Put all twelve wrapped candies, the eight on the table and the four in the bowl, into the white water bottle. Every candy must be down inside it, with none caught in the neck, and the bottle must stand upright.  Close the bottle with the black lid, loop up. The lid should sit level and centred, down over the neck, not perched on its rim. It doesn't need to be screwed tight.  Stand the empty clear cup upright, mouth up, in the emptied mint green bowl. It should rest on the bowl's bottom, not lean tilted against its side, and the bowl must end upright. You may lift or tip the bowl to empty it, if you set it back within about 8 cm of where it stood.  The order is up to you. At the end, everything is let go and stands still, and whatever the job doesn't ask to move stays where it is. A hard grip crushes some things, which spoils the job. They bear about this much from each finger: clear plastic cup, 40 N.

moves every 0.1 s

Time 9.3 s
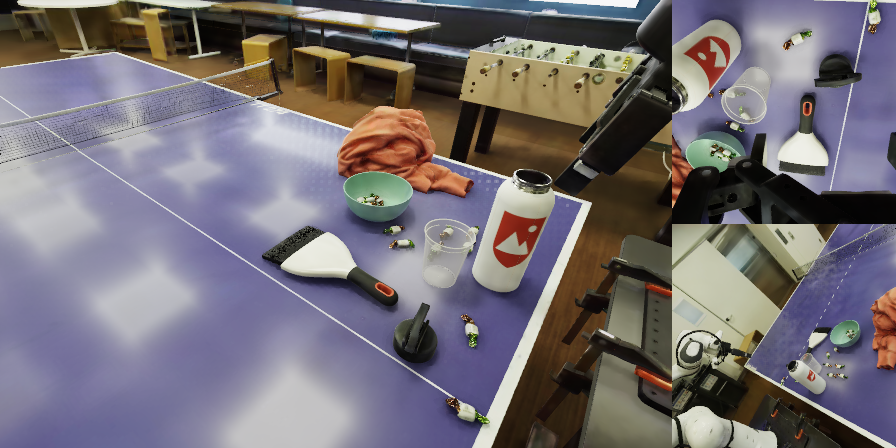C535 R560543335486594530438516423087e683450292

R500510505499503501490
R501520510497506501490
R501540519494516503474
R500555526490524504481
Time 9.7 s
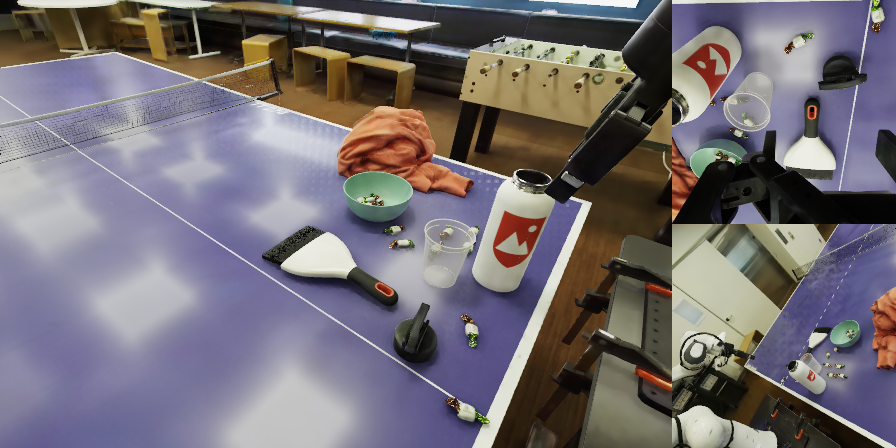C535 R561549338487595529433513427069e679449293

R499567527487532505466
R498573524485536505476
R497573518484539504484
R496573513484540503494
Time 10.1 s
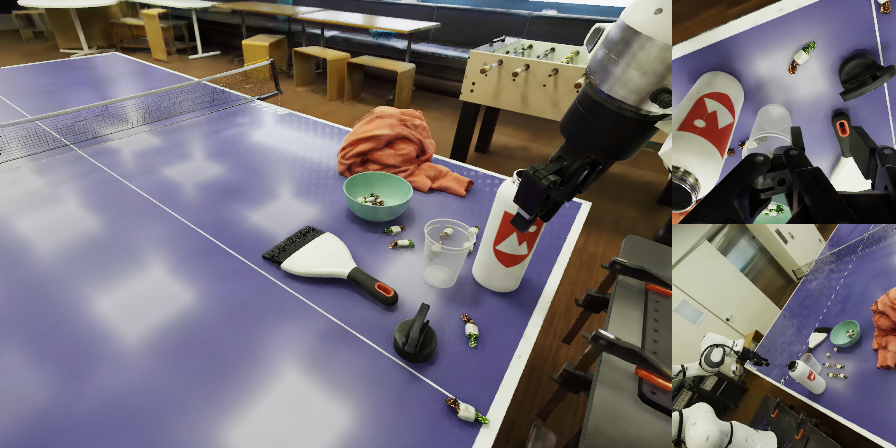C535 R562569346491597521411502454039e662443299

R494573510484541502500
R493574509484542502500
R492576507485540501500
R489577505486538500500
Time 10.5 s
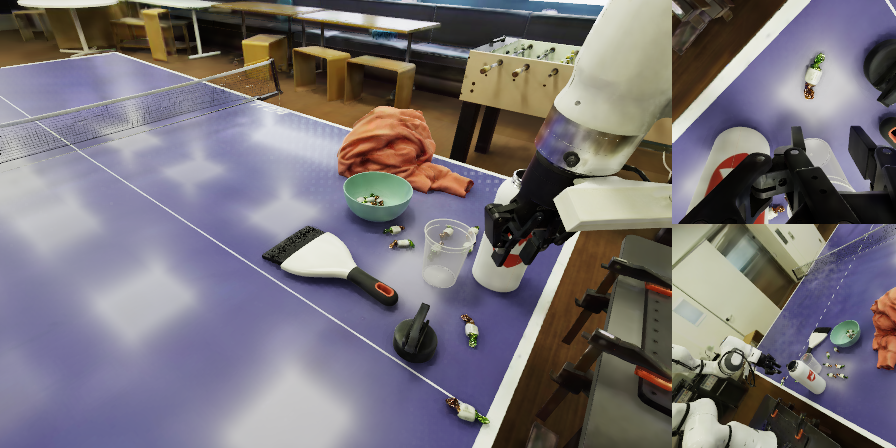C535 R564589351497599513400498491038e642441316

R486572501487531501500
R484567498488525501500e443534605
R486557499490517501500
R488546498493510500500
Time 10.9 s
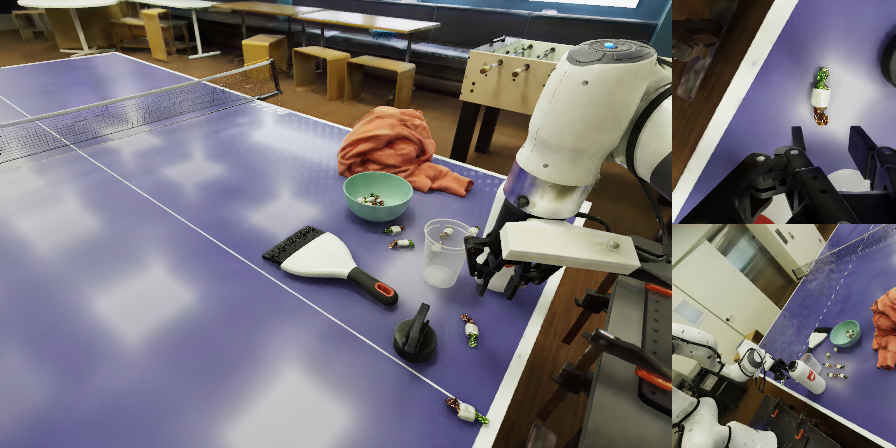C535 R563607351498600504401497514038e628447342

R488528498497505500500
R489514499
R490504501
R492499503
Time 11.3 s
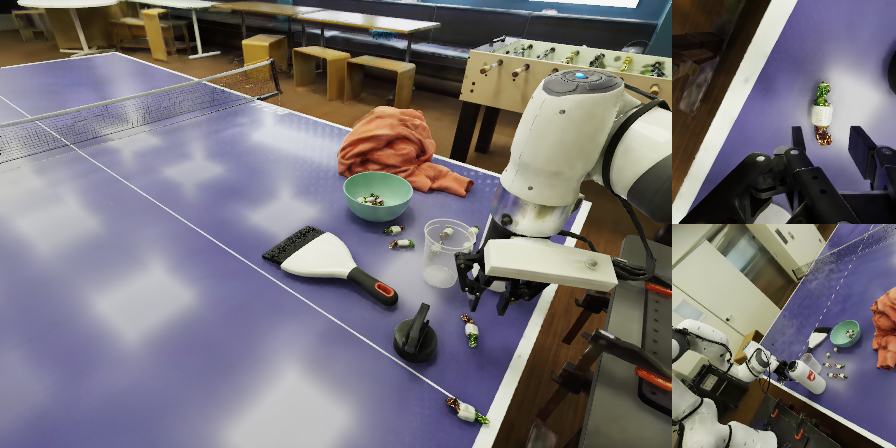C535 R562612350499600501401499517038e622452349

R494498504
R496498504
R497498503
R498499502
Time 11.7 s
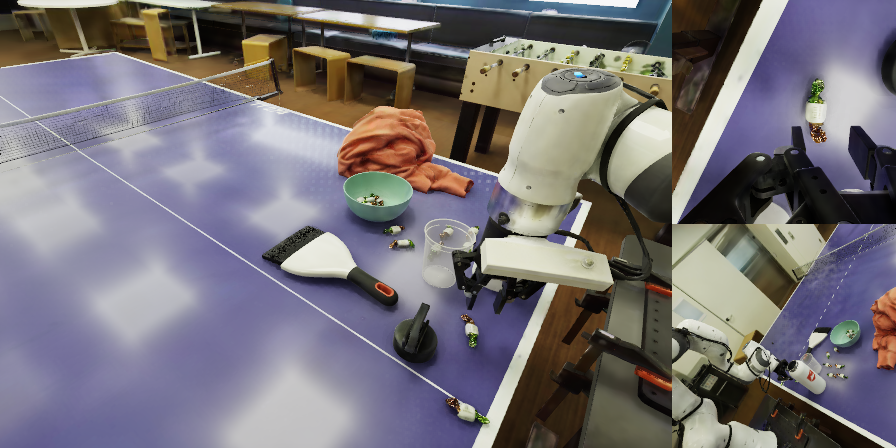C535 R561612351498600502402498517038e622452349

hold
hold
hold
hold
R500511499
